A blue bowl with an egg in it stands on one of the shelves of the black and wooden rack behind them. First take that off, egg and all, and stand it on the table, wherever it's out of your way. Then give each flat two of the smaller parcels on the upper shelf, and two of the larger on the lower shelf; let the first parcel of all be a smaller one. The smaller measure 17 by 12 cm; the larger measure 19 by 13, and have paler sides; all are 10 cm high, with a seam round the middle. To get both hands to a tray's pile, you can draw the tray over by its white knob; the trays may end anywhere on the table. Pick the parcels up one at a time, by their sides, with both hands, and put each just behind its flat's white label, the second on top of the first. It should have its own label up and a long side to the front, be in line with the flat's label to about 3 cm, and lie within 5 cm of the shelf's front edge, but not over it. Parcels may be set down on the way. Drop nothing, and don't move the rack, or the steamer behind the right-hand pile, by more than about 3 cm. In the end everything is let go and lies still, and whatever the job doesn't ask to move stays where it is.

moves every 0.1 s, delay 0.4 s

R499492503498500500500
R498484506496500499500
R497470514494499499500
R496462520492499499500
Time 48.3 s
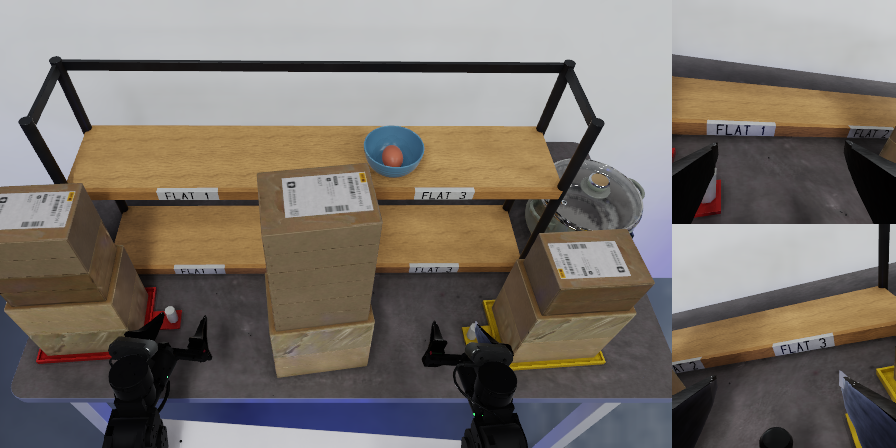C552 R567738373485521597596528509091 L432739377522514597596480481091

R493457527492499499486
R492460531491499498486
R494469529491500498484
R495474526492500498491
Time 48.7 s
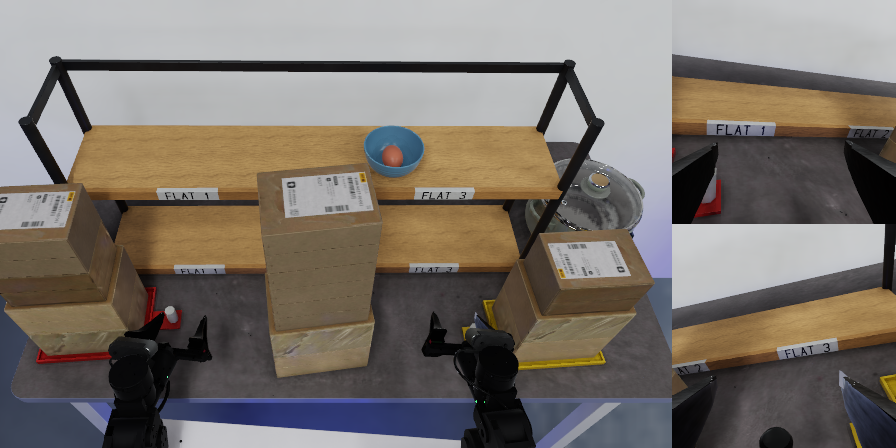C552 R565731376484528595596528508091 L432739377522514597596480481091

R495478524492501499487
R495479525493501499491
R495480525494501499487
R495480525494500499491
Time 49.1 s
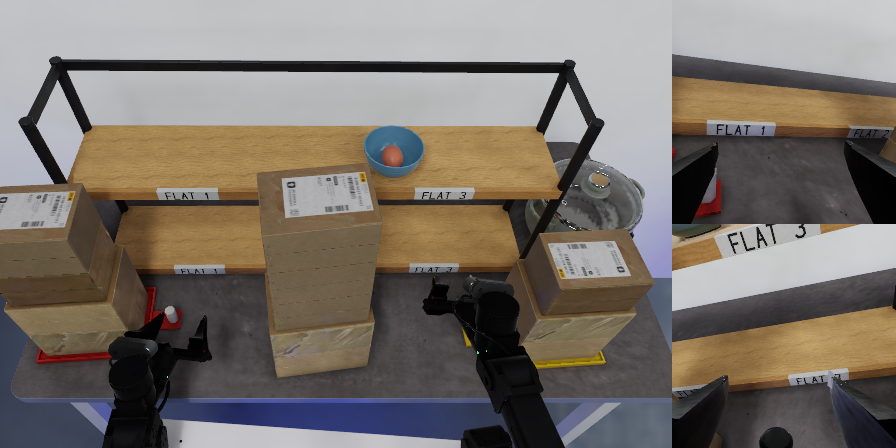C552 R562714387483537592596527507072 L432739377522514597596480481091

R495480526494500499487
R494481526494500499491
R493481526494500499486
R494481526495501499490
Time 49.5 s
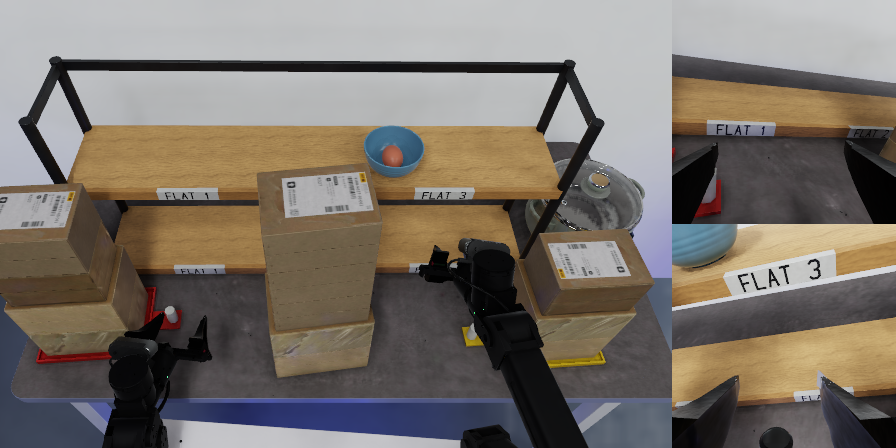C552 R560704396484543589597525506056 L432739377522514597596480481091

R494482527495501499488
R494483527495501499493
R494484527495501499500
R494484527496501499500
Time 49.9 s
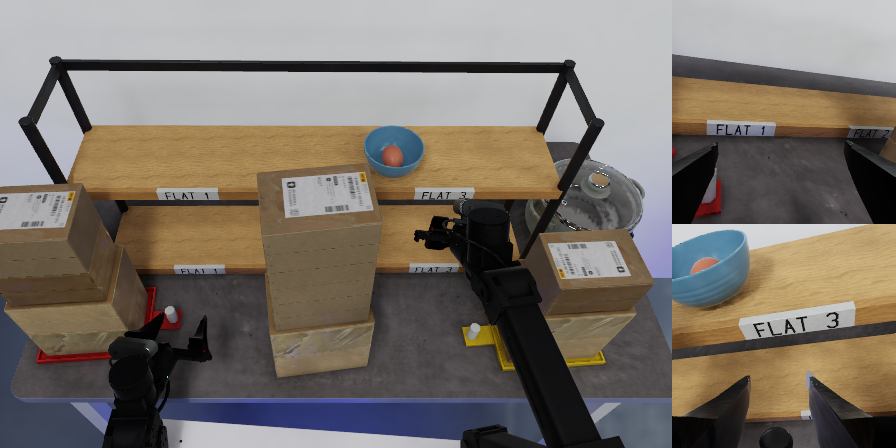C552 R557694406483547586597525505040 L432739377522514597596480481091

R493485528496501498500
R492485529496501498500
R493491526496501499500
R494498521496500499500
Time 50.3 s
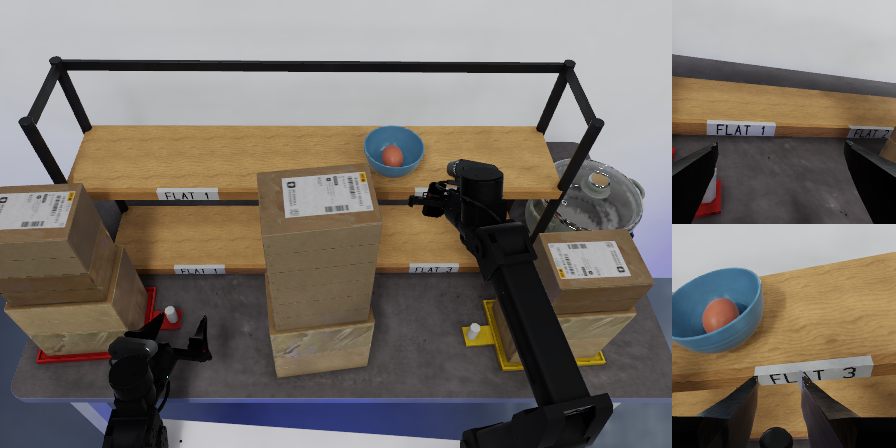C552 R554684416484551585597524504031 L432739377522514597596480481091

R495502517497500499500
R495502515
R497503512
R498505511
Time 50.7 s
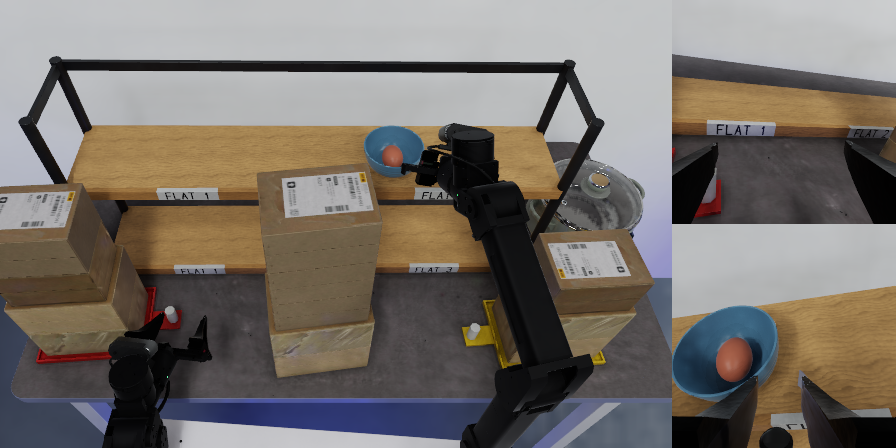C552 R551677426485552584597523504031 L432739377522514597596480481091

R498505511
R497505511
R497505511
R497506511
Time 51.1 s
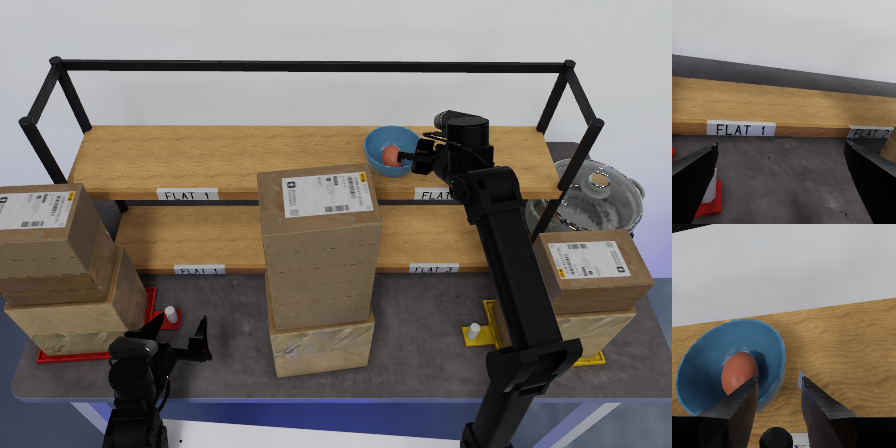C552 R550675429484553583597523504031 L432739377522514597596480481091

R498507509
R499507506
R500507505
R500507505
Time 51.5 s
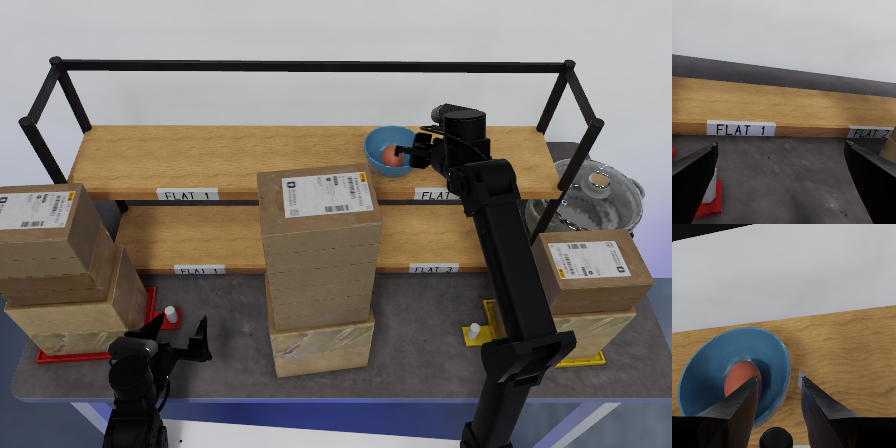C552 R549674432484553583597523504031 L432739377522514597596480481091

R500508505
R500508505
R500506504
R500503502
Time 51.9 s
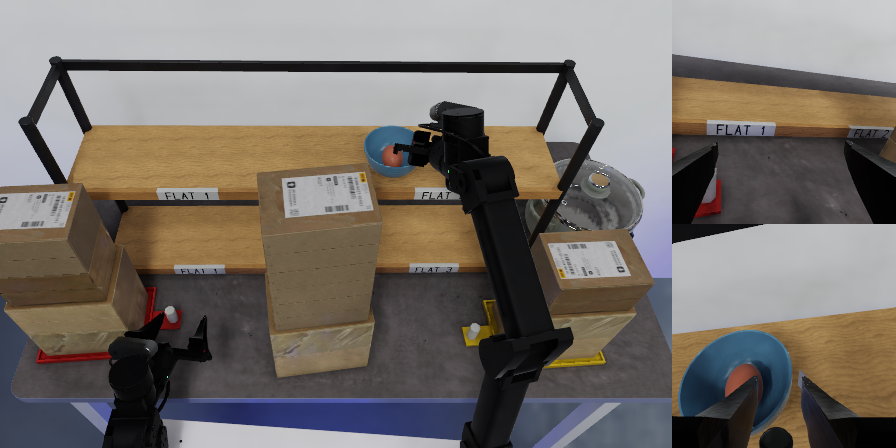C552 R548673433484553583597522504031 L432739377522514597596480481091

hold
hold
hold
R499507506
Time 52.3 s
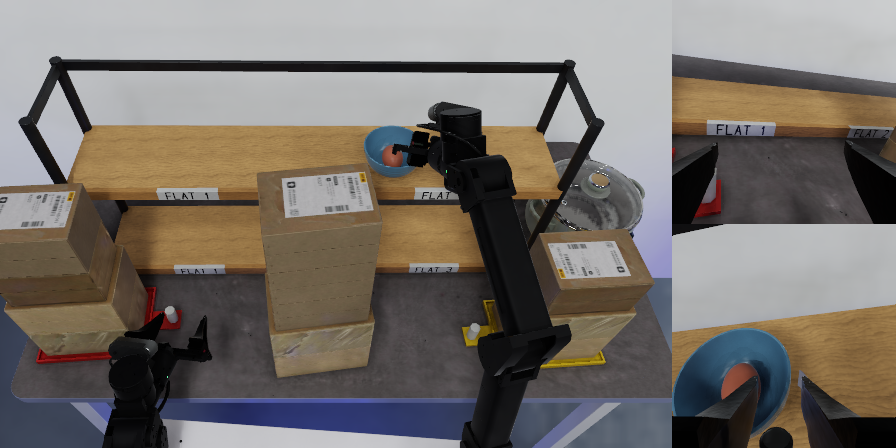C552 R548675434485554583597522503031 L432739377522514597596480481091

R499514511
R498518515
R498516515
R498511512
R498508510
R498506510
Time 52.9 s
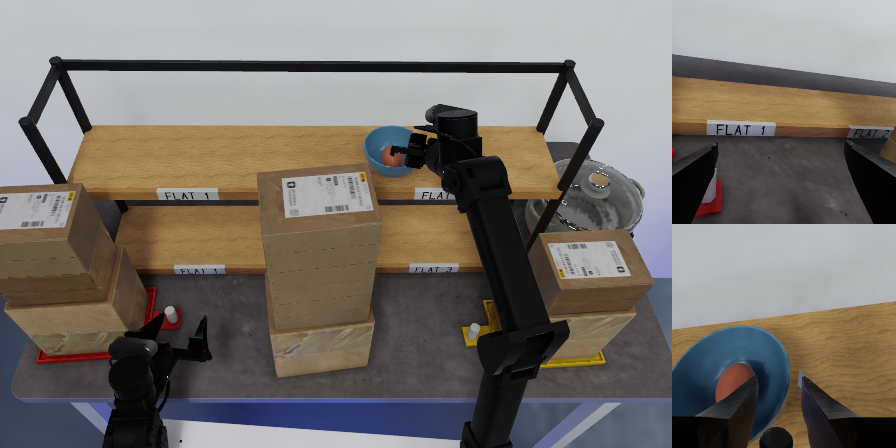C552 R548679436485555582598522503031 L432739377522514597596480481091

R498506509
R499504505
R500500502500500500469
R500501501499500500469
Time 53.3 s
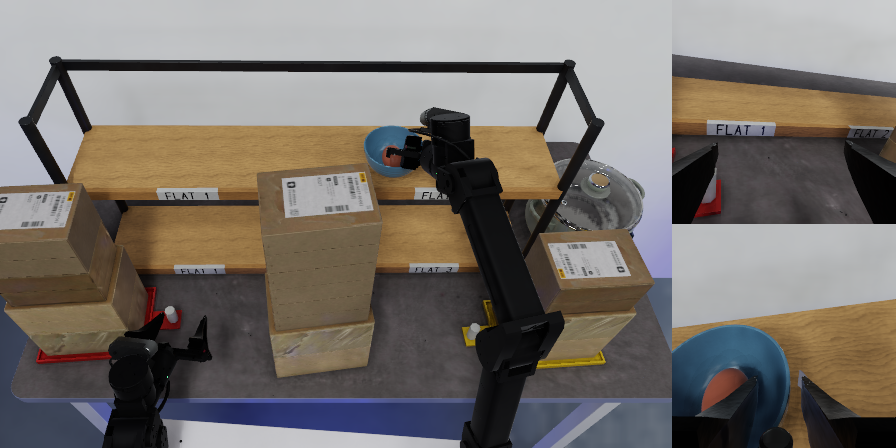C552 R547684440485555582598522503031 L432739377522514597596480481091

R500502500499499499483
R499502500499499500492
R499502500499499500492
R500502500499500500492
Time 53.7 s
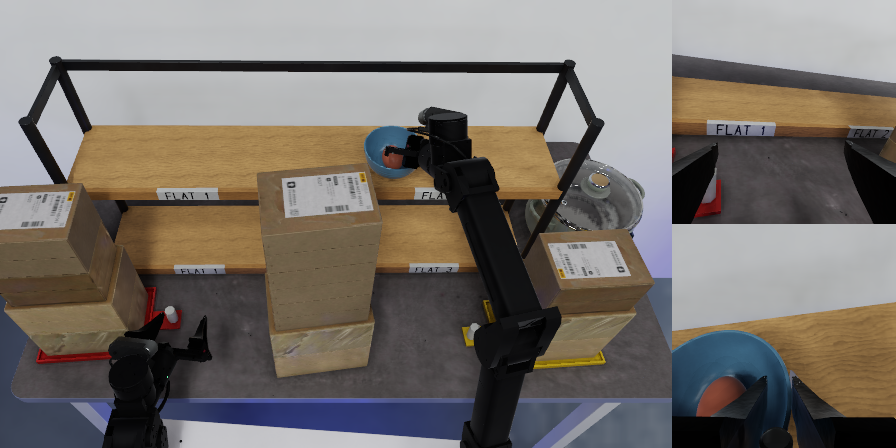C552 R546685442485554583597522503013 L432739377522514597596480481091

R500499499
R500496500
R500492499
R500488499
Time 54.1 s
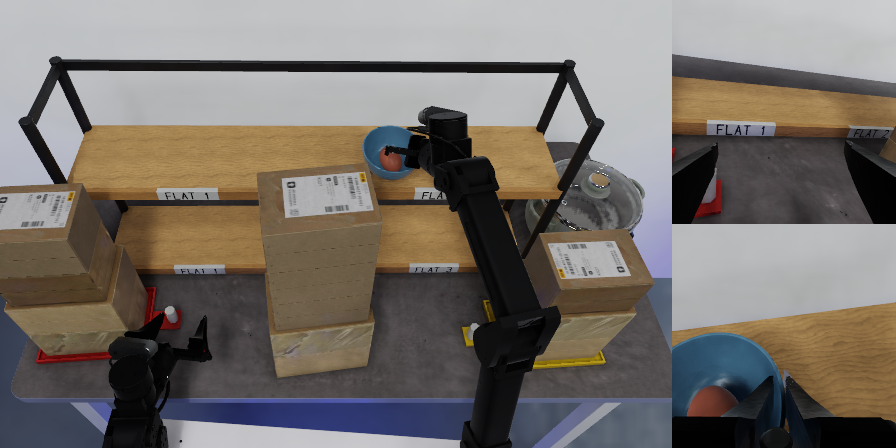C552 R546685442485554583597522503008 L432739377522514597596480481091

R500489500
R500493501
R499496501
R500495501
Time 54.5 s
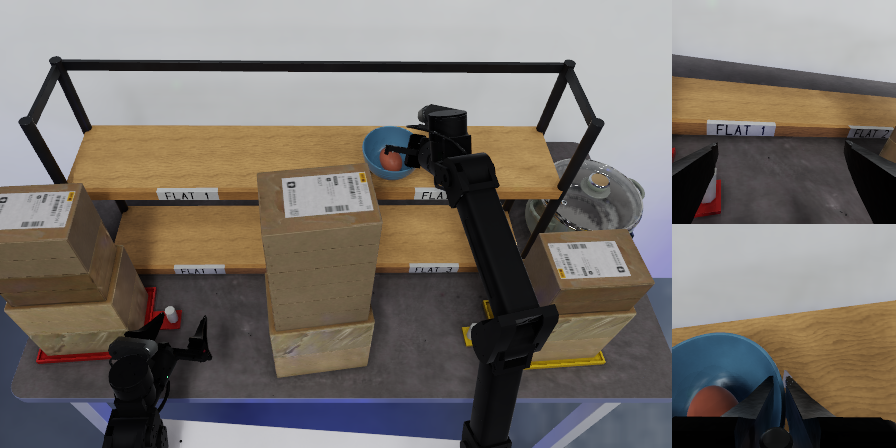C552 R547684442486556581598522502008 L432739377522514597596480481091

R500494501
R499493501
R499495501
R500496500
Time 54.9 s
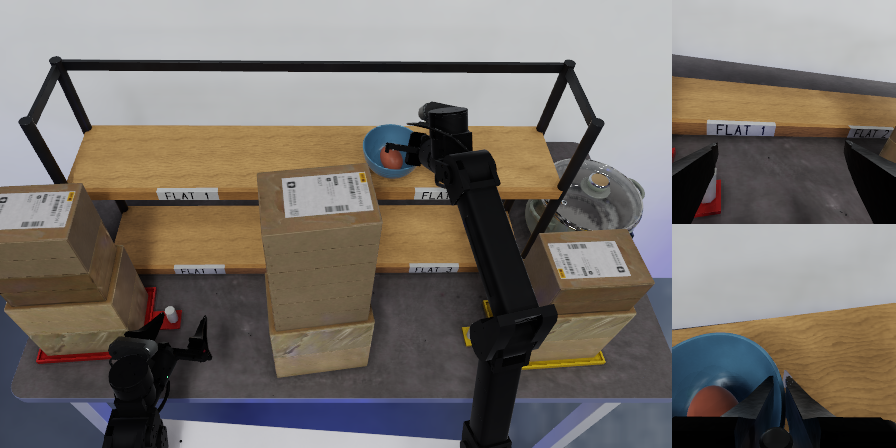C552 R547683442486557581598522502008 L432739377522514597596480481091

R500498500
hold
R501497493501499500492
R504496485501498500492
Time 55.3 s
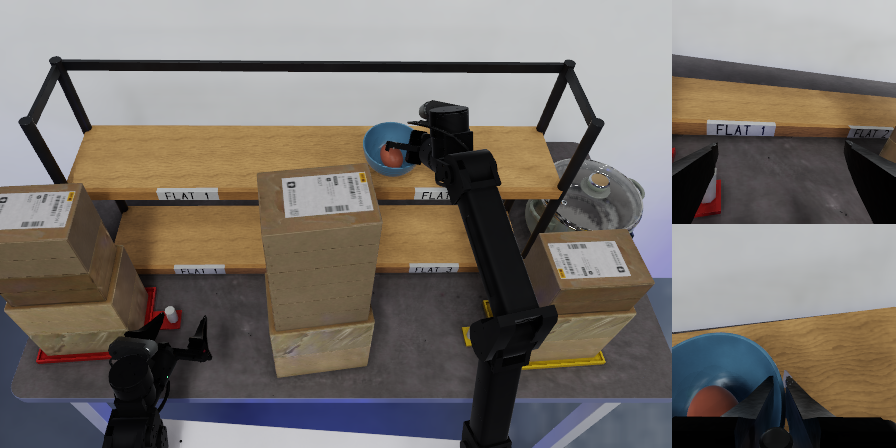C552 R547682442486556582598522502008 L432739377522514597596480481091

R506493476501496500492
R507493471501495500492
R507496467500495500492
R507498467500495500492
R507503467500495500492
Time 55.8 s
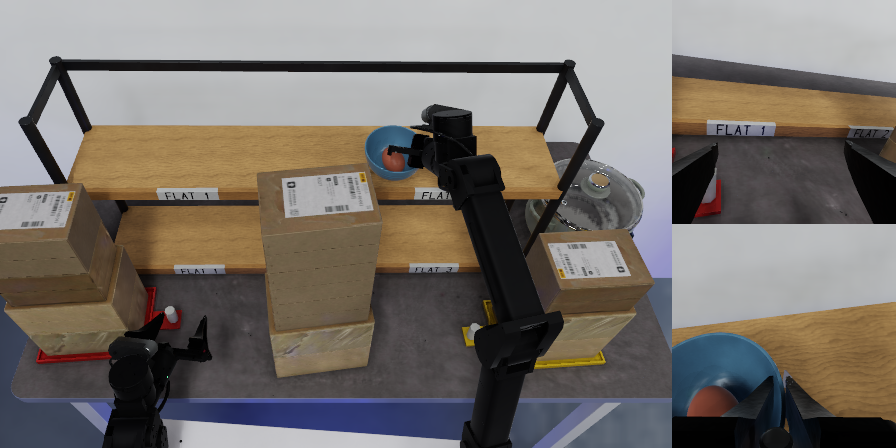C552 R548682438485555582598522504008 L432739377522514597596480481091

R507506467500494500492
R506511469500494500492
R506514471500495500492
R506519473500495500492
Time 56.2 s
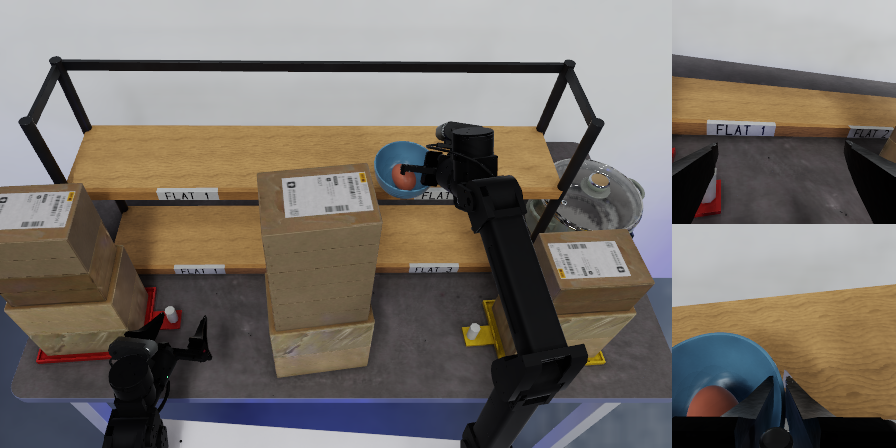C552 R551680426480555581597522509008 L432739377522514597596480481091

R506522475501495500492
R505523478501495500492
R505524479501495501492
R504524480501495501492
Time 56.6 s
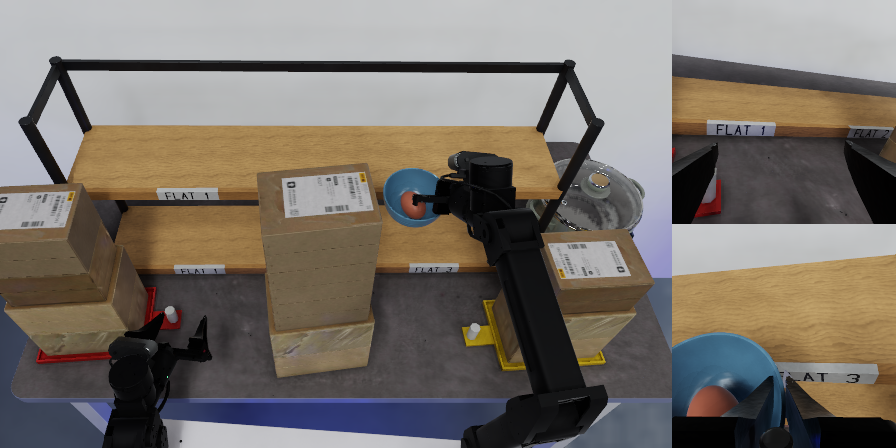C552 R555685414476556579597521514008 L432739377522514597596480481091

R504525480501495500492
R503525480501495500492
R504526480501496500493
R503525480501496501492
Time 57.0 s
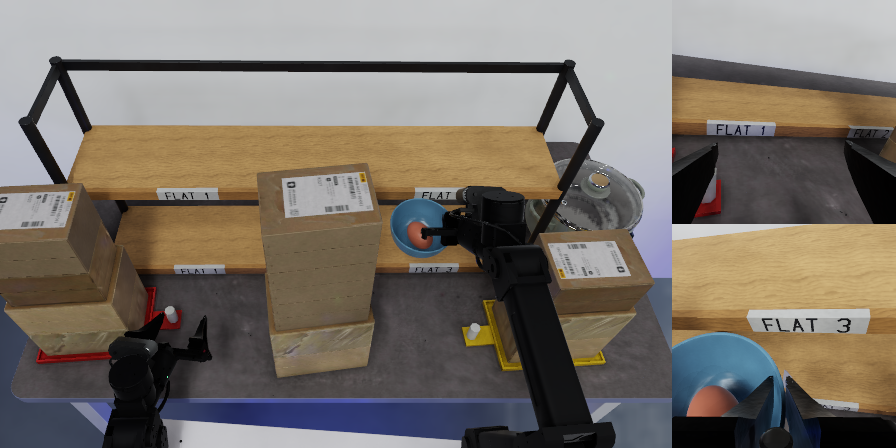C552 R558696404472556578596521519008 L432739377522514597596480481091

R503525481501496501492
R503526481501496501492
R503526481501496500492
R502526480501496500492
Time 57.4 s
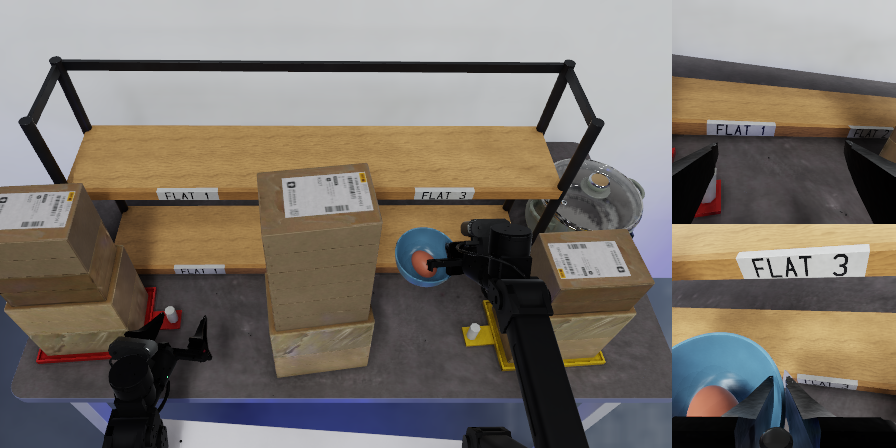C552 R561707396469556577595521522008 L432739377522514597596480481091

R502526480501496500492
R502527481501497501492
R502526481501497501492
R502526481501497501492
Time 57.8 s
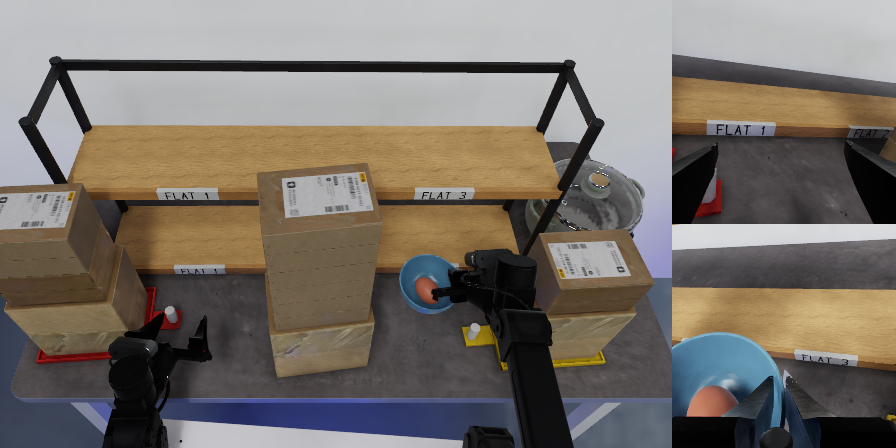C552 R563718389467556576594521525008 L432739377522514597596480481091

R502527481501497500492
R502527482
R503527482
R504527483
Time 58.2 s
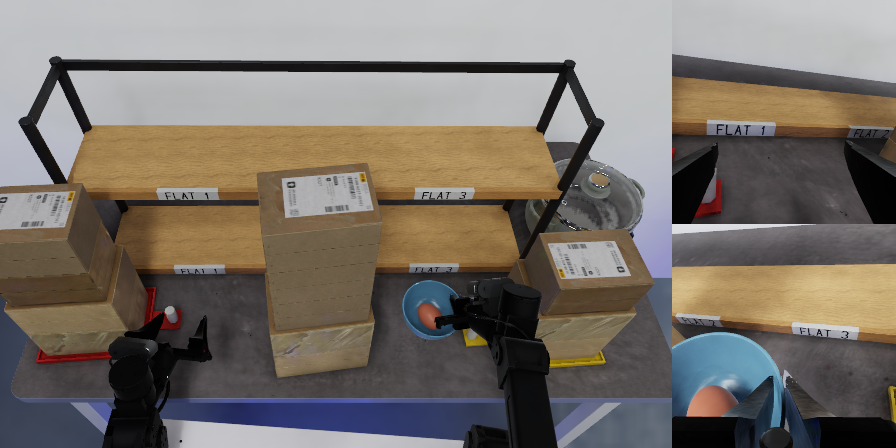C552 R565730382466556575594521527008 L432739377522514597596480481091

R503528483
R502527484
R501523486
R500516490502498501492
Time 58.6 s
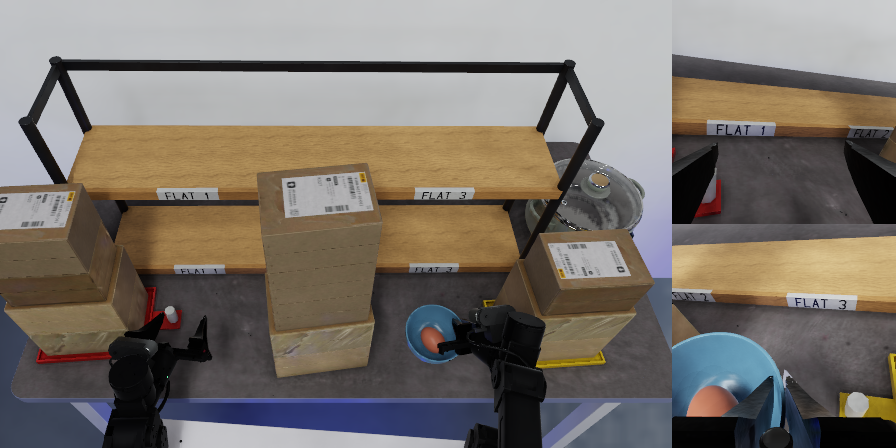C552 R568741375466556575594521527008 L432739377522514597596480481091

R499512493
R498510494
R498510495
R498507496
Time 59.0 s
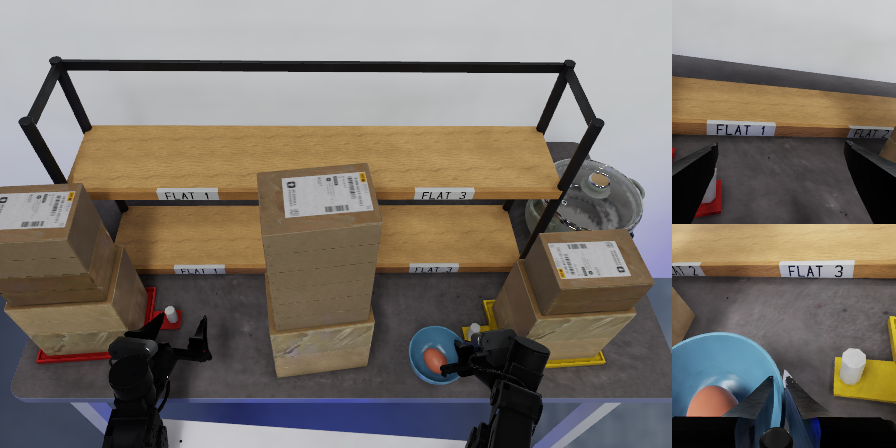C552 R570752369466557575594521527008 L432739377522514597596480481091

R497506498
R496506499
R496506499
R496505499
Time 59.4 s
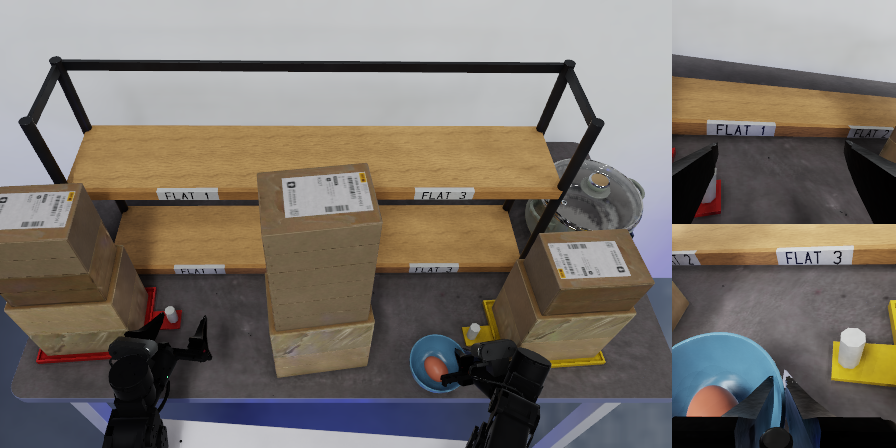C552 R571757367466556576594520527008 L432739377522514597596480481091

R497504499
R497505499
R497505498499500502522
R498505497498501501523
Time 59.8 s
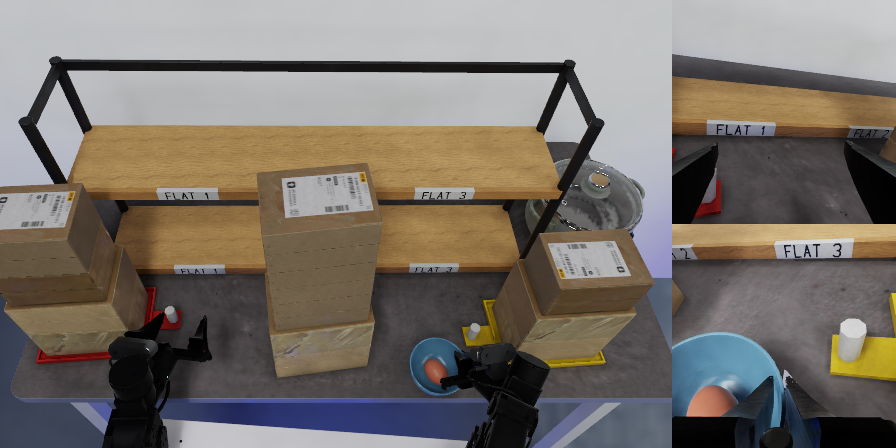C552 R571759367466555576594520527008 L432739377522514597596480481091

R499504497497501501517
R499503497
R498503497
R498503497
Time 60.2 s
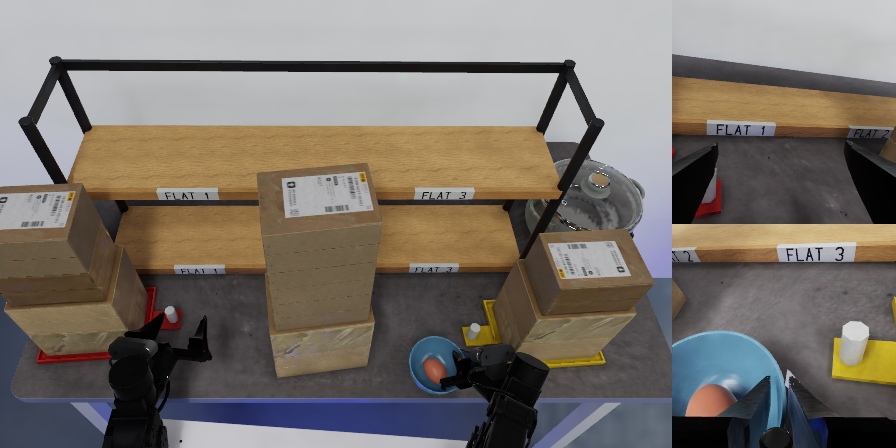C552 R571760368465554577594520528020 L432739377522514597596480481091

R499502498
hold
hold
hold
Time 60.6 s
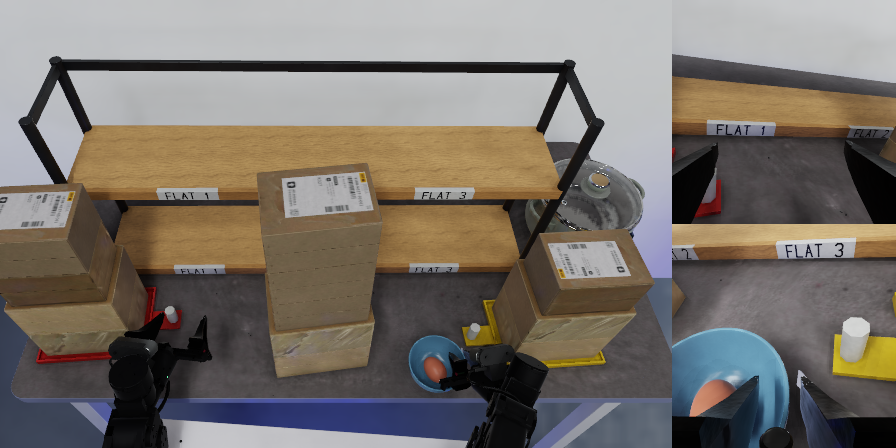C552 R571760367466555576594521528030 L432739377522514597596480481091

hold
R501495497
R502489495
R502483492
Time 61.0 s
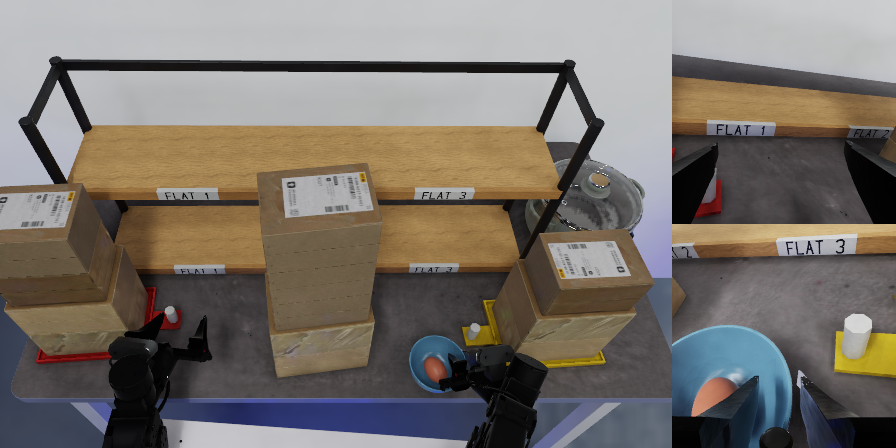C552 R570761367465555576594521527030 L432739377522514597596480481091

R501480490
R498482492502496500500 L501498500501501501500
R495486494502495499500 L503496500501502502500
R493488498504494498500 L505493499502503504500
R492489500505494498500 L507491499503503505500
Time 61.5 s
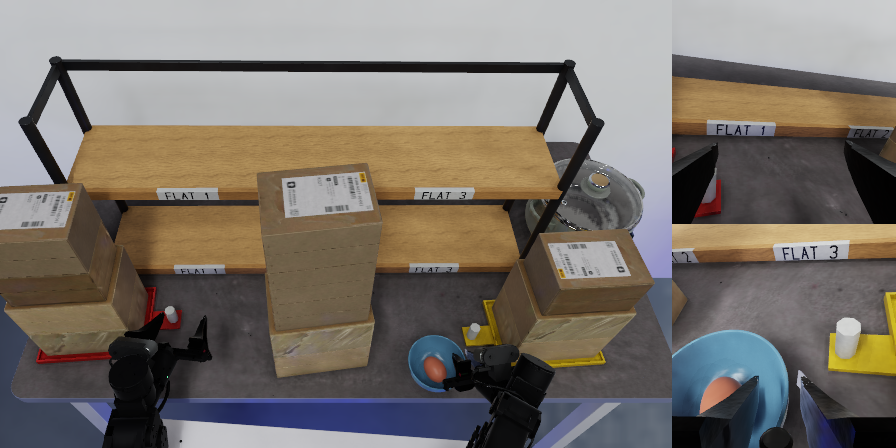C552 R572756365467556576594521526030 L432739377522514597596480481091

R492490502505494497500 L507489499503503505500
R492489502505494497500 L505489500503503505500
R493490502505494497500 L505489500503503505500
R494490502505494496500 L507489500503503505500
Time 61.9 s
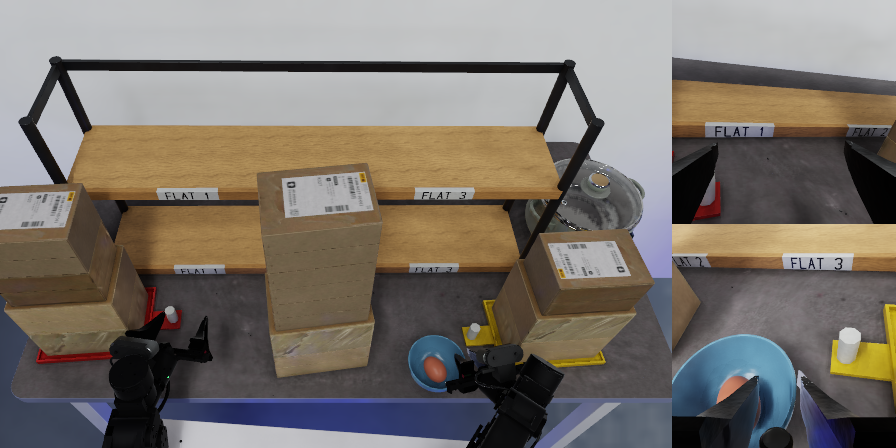C552 R571752363465555576594519530030 L433738377523513596596483479091

R493490502505494496500 L507489499503503505500
R493489502506494496500 L505489499503503505500
R493490502506495496500 L506490499502503506500
R493489502506495496500 L507491499502503506500
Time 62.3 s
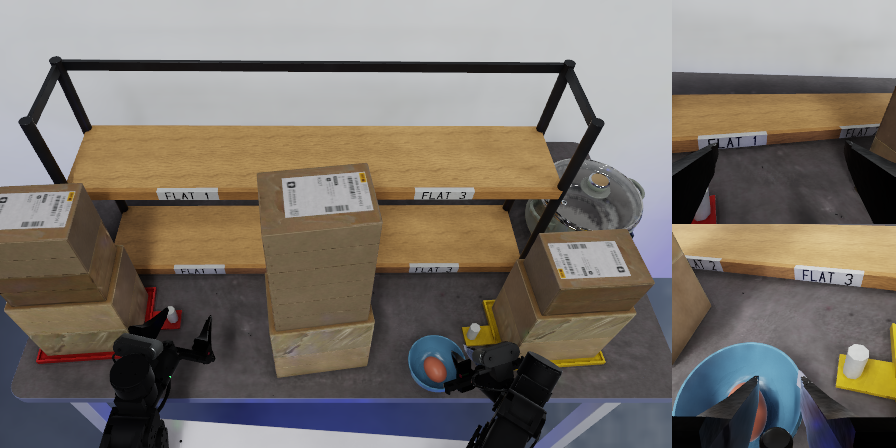C552 R569749364463553576592513536030 L435735376527511596596489474091

R493488502506494496500 L507491499503504506500
R493488502506494496500 L507490499503503506500
R492486501507493495500 L509487498504504507500
R491485501508493494500 L509486498505505507500
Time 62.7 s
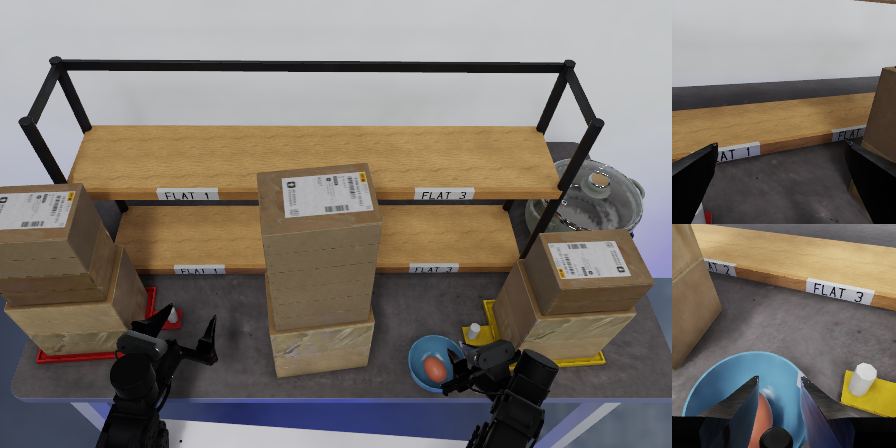C552 R567746364460550577590507543030 L438731376531509595595495470091

R489485501508492494500 L508486498505505508495
R489485501509492494500 L510486497505505508495
R490483501510492493500 L513484496506506509494
R489481501510491492500 L512484496506505510500
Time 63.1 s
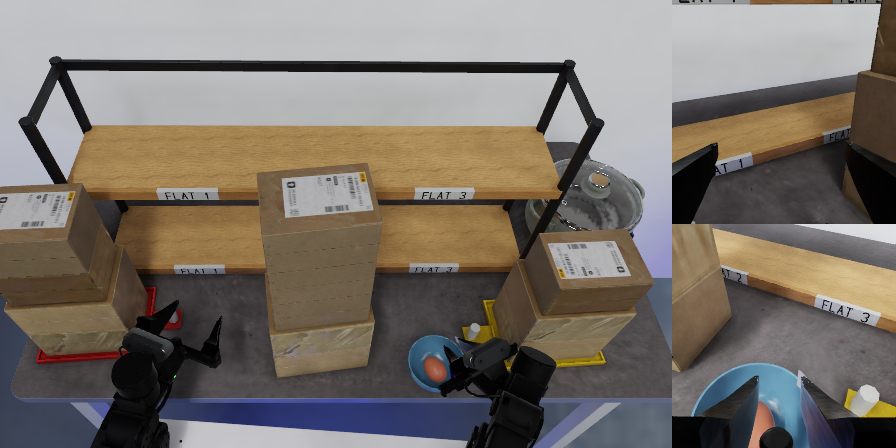C552 R564742364457547577587499549030 L442728375535507593593504464091

R487479500511490491506 L512482496507506510494
R486479499512490491506 L513482495508506511500
R485477498514490491506 L515482494509507512493
R485476498515489491500 L515480493510508512495
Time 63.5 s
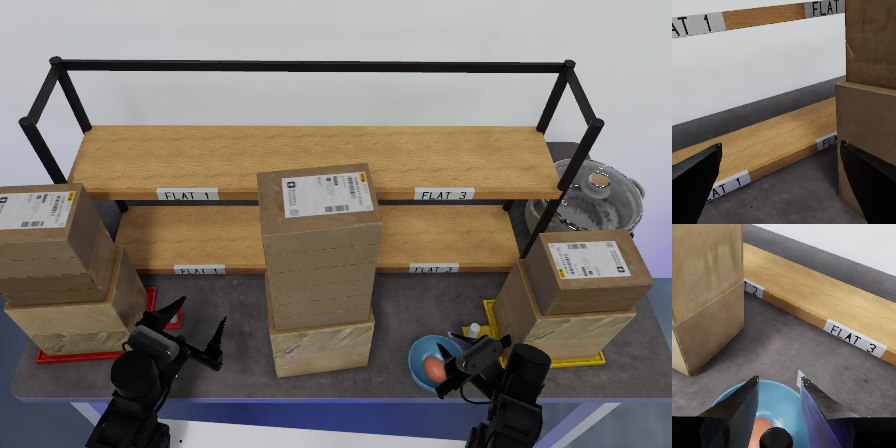C552 R560737364452542577581488558030 L446722373542504591590516458084

R484475498515489491500 L515479492510508512493
R484475497515488491500 L516480490511508513495
R484475496516489491500 L516481489511507513493
R484475495516489491500 L514483490511507513495
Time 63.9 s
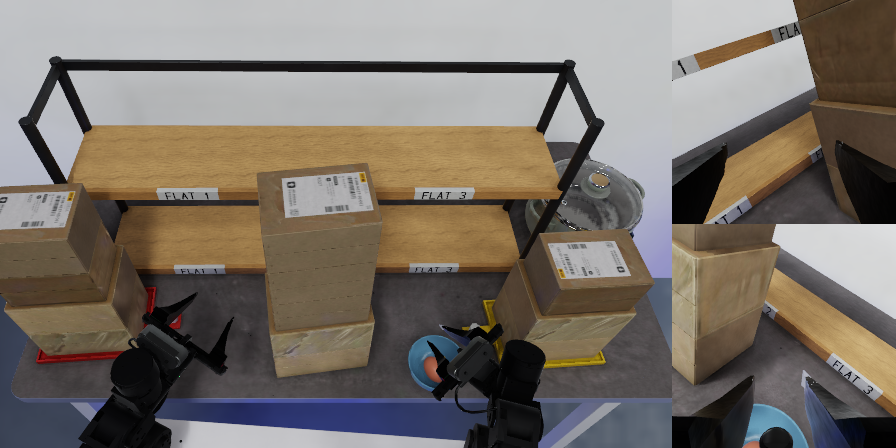C552 R554729363445536575570470565037 L452716371550501587582532452076

R483475494516489491507 L513484490511507513492
R484475494516489491507 L514484489511507513494
R484476494517489492506 L515484488512508513492
R484476493517489492500 L514484488512507513495
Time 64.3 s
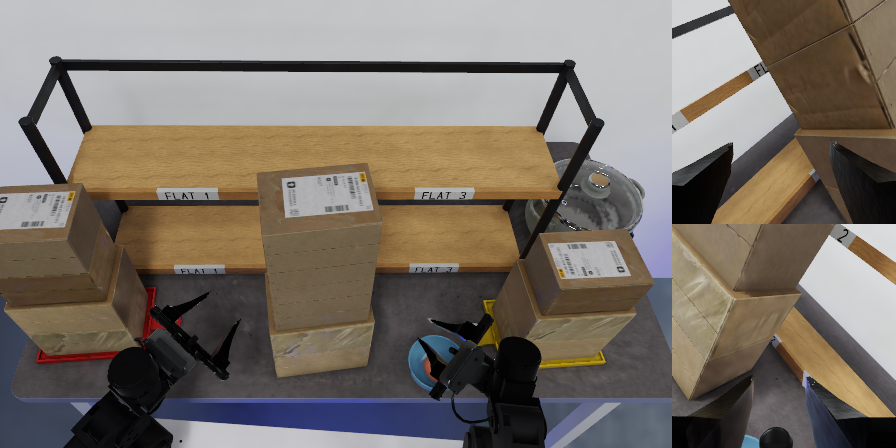C552 R548721361437529572556452568038 L458708366559497581571550450068

R485476493517490492500 L514485487512507513493
R485475492516490493500 L514485488512507513495
R485476492516490493500 L513486488512507513494
R485476491517490493500 L513486487513508513500
